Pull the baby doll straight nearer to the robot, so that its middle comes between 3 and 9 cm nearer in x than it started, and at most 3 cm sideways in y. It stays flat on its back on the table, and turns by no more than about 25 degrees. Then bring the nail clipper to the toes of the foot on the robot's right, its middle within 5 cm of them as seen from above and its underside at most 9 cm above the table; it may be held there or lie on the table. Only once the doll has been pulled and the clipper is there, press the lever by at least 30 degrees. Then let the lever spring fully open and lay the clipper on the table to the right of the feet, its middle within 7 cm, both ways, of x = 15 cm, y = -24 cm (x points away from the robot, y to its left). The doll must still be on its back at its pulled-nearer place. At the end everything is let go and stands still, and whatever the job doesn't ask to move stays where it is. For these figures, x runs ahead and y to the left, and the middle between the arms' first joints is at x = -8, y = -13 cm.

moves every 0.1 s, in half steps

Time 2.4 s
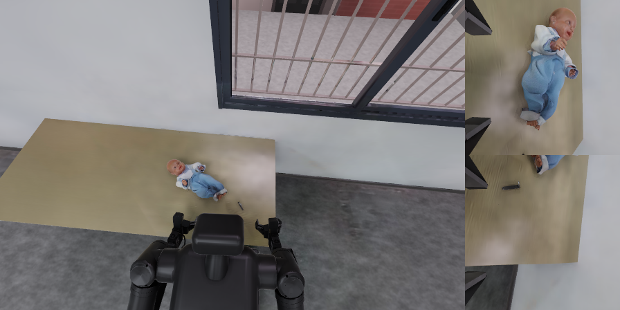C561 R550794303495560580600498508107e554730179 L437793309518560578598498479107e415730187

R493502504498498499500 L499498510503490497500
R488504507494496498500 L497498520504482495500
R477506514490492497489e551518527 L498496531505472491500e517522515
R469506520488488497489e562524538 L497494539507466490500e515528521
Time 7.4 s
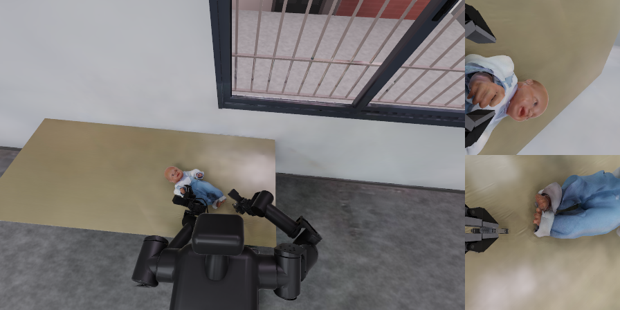C561 R506808323466591526562501578009e584741265 L417802346437549561545459579096e415757241

R485502496501472498492 L527474478502502501508
R483502495502474499492 L533458470
R487502496502476499492 L534454468
R487502496500478500492 L531452469
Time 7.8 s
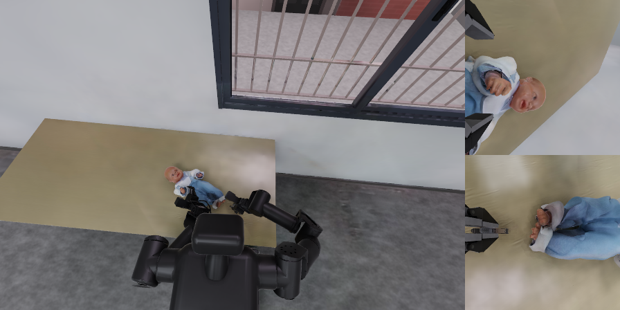C561 R502809322462591519547501588009e586737271 L423794340437549561545459579100e414757238

R492500500500482500492 L523458477e516500467
R492500498502486499492 L517466484e522500467
R496500499502492499492 L506486487
L501496496
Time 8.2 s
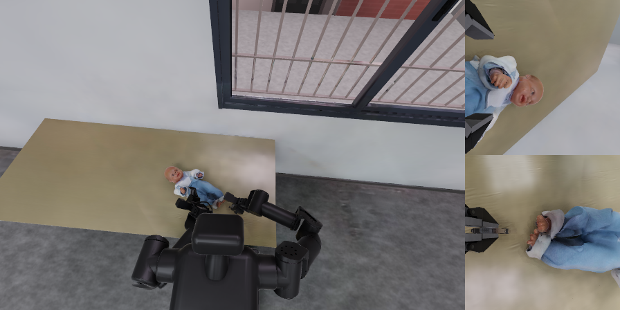C561 R501809321461591517540500592009e586735274 L426788338438549562546458579100e416757234

hold
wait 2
R483510516501500504492
R469522531504500509492
R470526527505500512492
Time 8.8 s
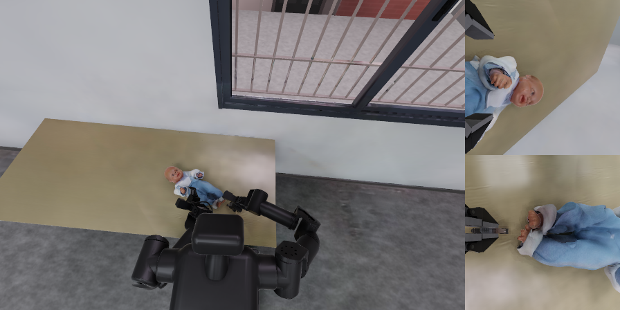C561 R497811326457588519540500592009e585735274 L425788338438549561545458579100e416757234

R477524516503500511492
R483522508504502514492
R484520504506502516492
R500522494509500521492
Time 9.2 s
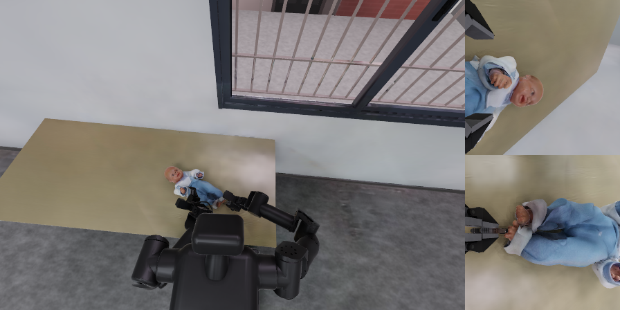C561 R492814328447581524540500592009e585737271 L425788338438549561545458579100e416757234

R510520493511500528492
R520524487510500530492
R518524488512502532492
R516524488510502530492
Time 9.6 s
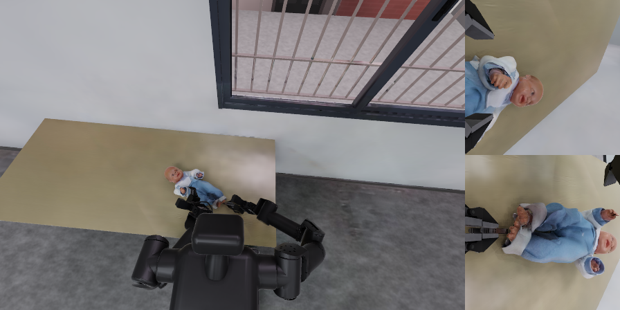C561 R494816328429563531539500592009e590738262 L425788338438549561545458579100e416757234

R515524490509502526492
R512518493507502519492
R508518494507502519492
R503514497510500524492
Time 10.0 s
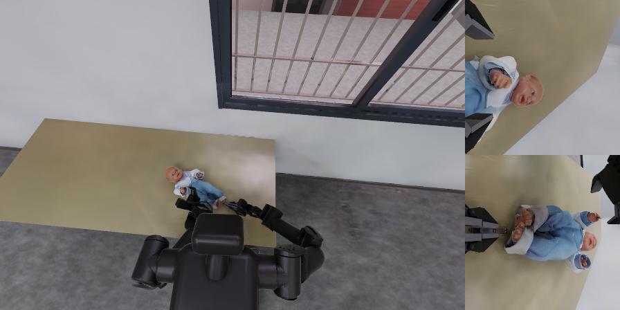C561 R495818327419548535539499592009e588741258 L425788338438549561545458579100e416757234

R505520495507500521492
R505516495502502509492
R502508499
hold
